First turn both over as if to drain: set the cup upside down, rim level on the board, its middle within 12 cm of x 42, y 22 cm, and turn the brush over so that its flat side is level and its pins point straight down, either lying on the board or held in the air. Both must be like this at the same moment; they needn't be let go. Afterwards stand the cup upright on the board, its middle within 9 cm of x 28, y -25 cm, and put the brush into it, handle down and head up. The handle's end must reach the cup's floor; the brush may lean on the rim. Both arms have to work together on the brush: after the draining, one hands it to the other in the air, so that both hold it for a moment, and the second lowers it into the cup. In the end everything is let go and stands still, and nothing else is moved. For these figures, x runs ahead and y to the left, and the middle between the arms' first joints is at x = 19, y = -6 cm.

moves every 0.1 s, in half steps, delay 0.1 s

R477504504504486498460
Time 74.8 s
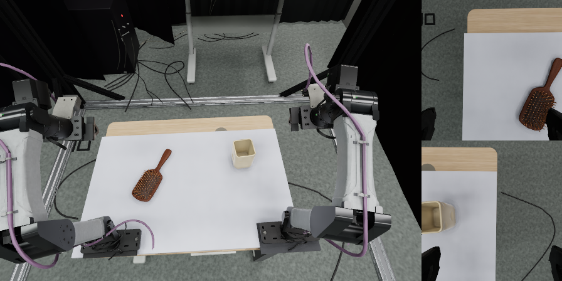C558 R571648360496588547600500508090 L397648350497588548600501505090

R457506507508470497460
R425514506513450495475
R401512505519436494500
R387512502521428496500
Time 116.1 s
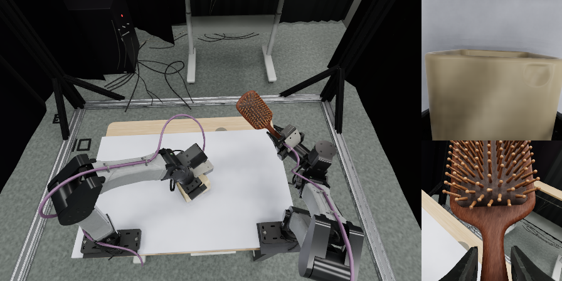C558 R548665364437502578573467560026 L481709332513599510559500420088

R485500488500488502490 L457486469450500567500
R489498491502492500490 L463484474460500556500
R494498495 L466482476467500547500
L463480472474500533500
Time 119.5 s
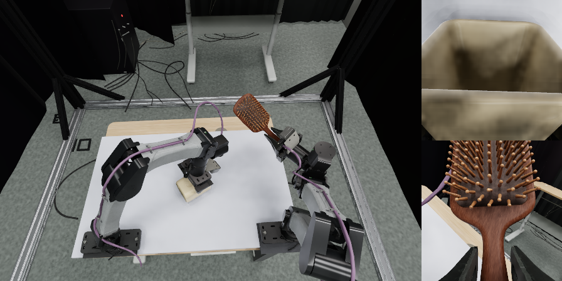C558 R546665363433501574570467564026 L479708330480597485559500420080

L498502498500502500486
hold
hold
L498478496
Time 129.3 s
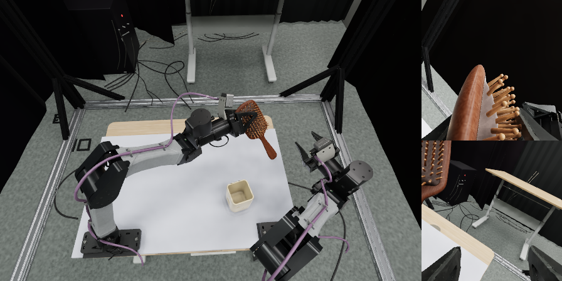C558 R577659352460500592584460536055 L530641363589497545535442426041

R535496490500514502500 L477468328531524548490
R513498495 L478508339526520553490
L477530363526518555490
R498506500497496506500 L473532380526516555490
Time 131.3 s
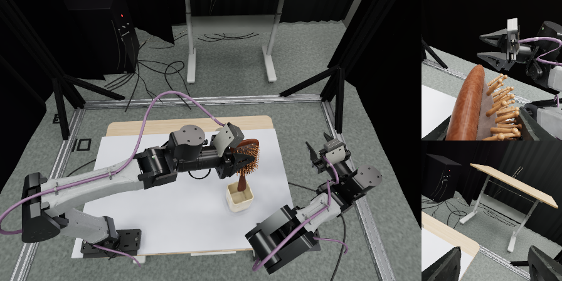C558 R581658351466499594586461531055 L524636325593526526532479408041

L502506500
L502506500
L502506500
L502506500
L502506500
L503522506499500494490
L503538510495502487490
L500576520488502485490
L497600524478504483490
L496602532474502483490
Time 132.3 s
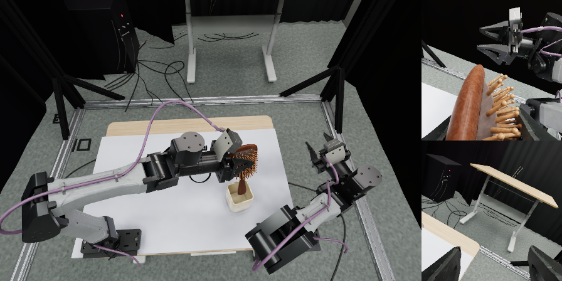C558 R581658351466499594586461531055 L524647326593525525531474409041

L499598530474502483490
L500580520478504483490
L498564516480504484490
L498546514483504486490
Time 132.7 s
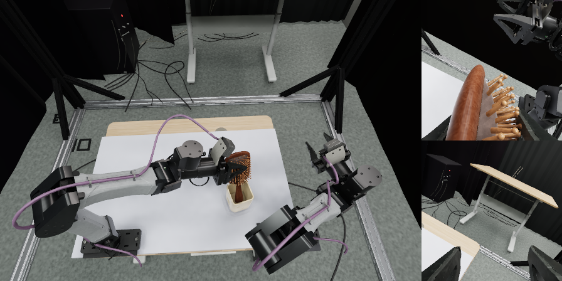C558 R581658351466499594586461531055 L522665330594526523532463413041

L498540514485502486490
L499536512487502491490
L497536510487502492490
L495534509489502495490
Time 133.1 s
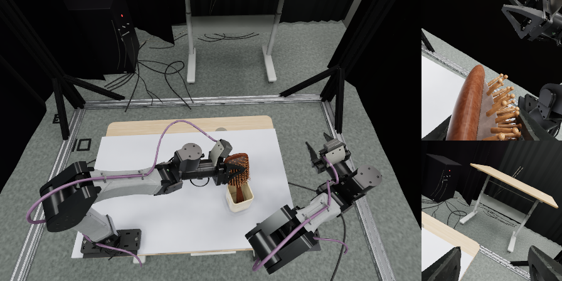C558 R581658351466499594586461531055 L522670332595524522530457415041

L493534507488500497490
L493528505490500497490
L496522504492502499490
L496516502
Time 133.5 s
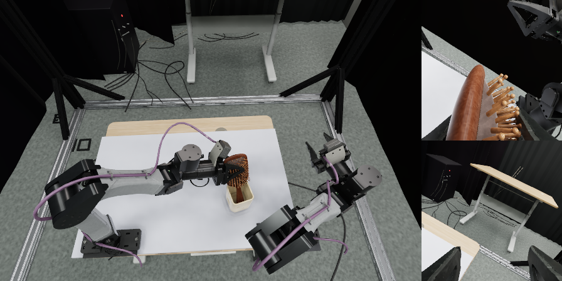C558 R581658351466499594586461531055 L522673333595523521530454416041

L496516502
L496516502
L496516504
L496516502
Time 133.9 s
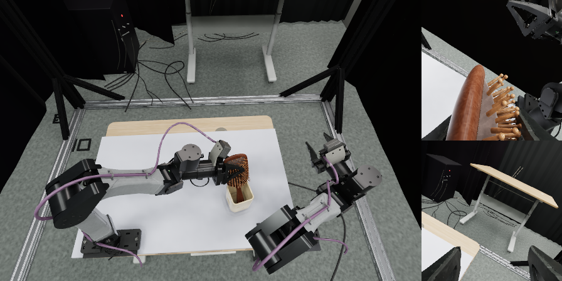C558 R581658351466499594586461531055 L522673333595523520529453416041

L496514502
L496514502498498502538
L496514500498498502538
L498512500498498504533
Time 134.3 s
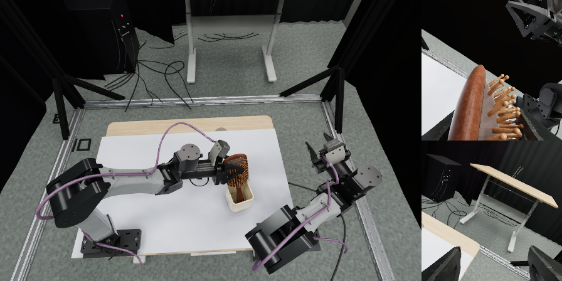C558 R581658351466499594586461531055 L522673333596521520528453417075

L498512500
L500508502
L498508500
L500508500
L500506500
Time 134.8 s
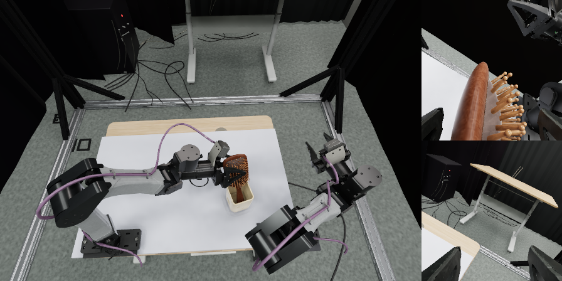C558 R581658351466499594586461531055 L521674333595522520528452417077

L500504500
hold
hold
L471490491500502502500
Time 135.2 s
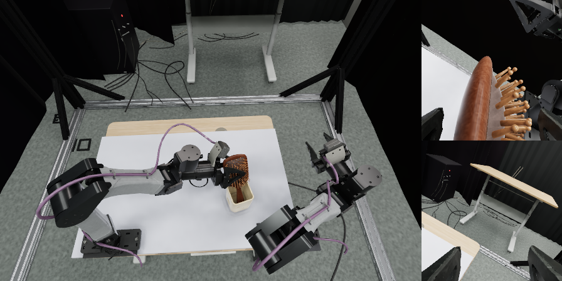C558 R581658351466499594586461531055 L521675333595524520529452418077

L442484481498504502500
L401468471
L379448464500506500500
L387434467505506494500
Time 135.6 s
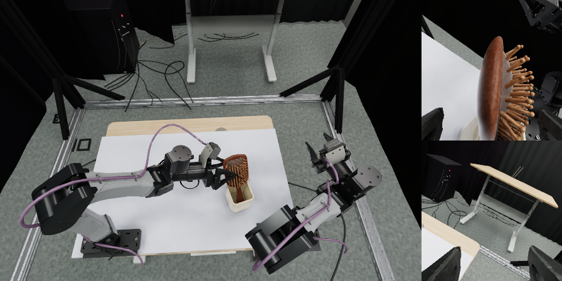C558 R581658351466499594586461531055 L508673331594527521532450419077

L402438473507504495500
L442472477504506498500
L472500481500508502500
L492514483498508504500
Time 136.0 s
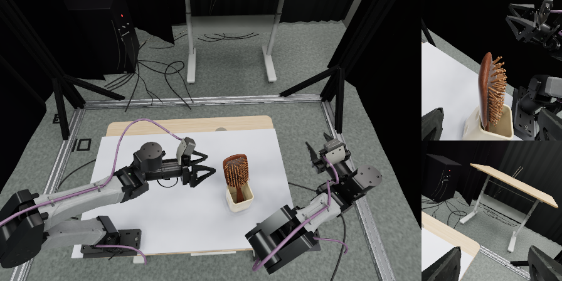C558 R581658351466499594586461531055 L497663330595521523531452418077

L495514487500506504500
L497506490
L497502492
L497502492
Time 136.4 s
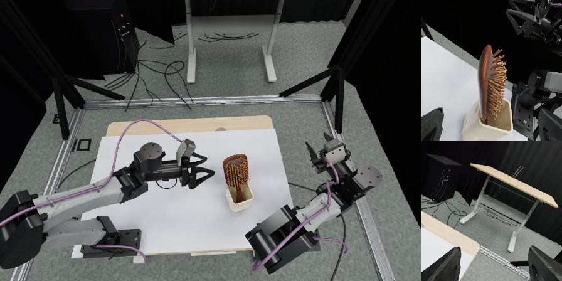C558 R581658351466499594586461531055 L497665329595524522531451418077

L499498494
L498494498
L498492500
L498492500
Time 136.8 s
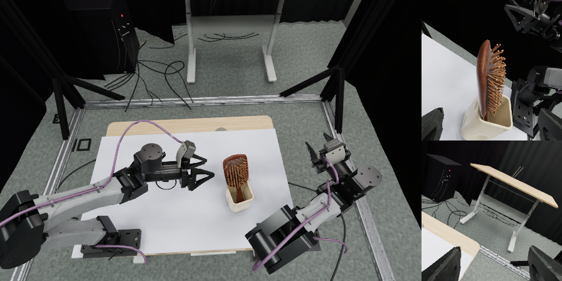C558 R581658351466499594586461531055 L497665328595524520530452418077

L500494500
hold
hold
hold
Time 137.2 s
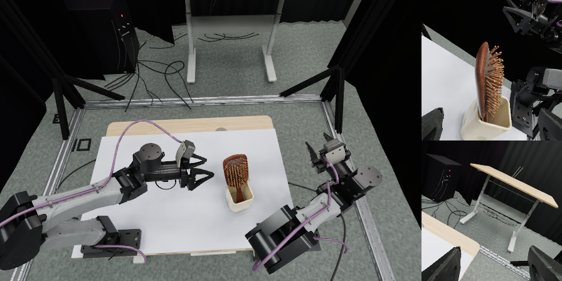C558 R581658351466499594586461531055 L496665328595523520529452417077

hold
hold
hold
hold
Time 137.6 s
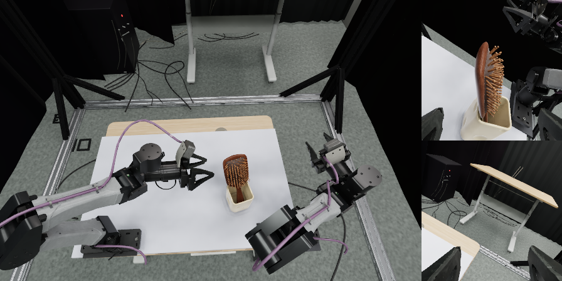C558 R581658351466499594586461531055 L496665328595523520529452417077

hold
hold
hold
hold
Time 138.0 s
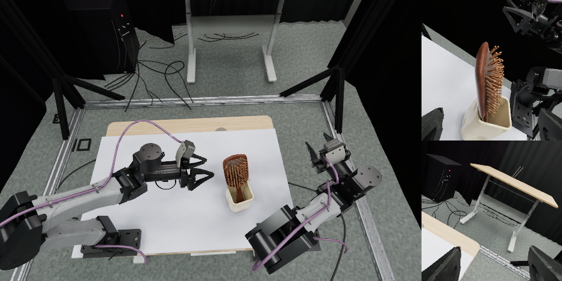C558 R581658351466499594586461531055 L496665328595523520529452417077

hold
hold
hold
hold
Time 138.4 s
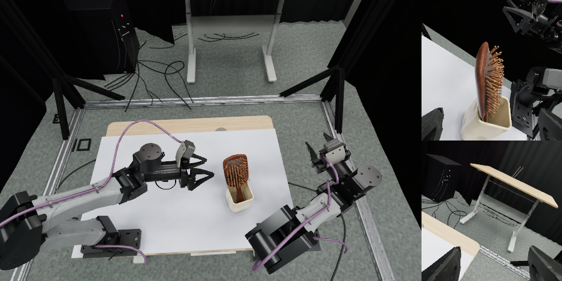C558 R581658351466499594586461531055 L496665328595523520529452417077

done
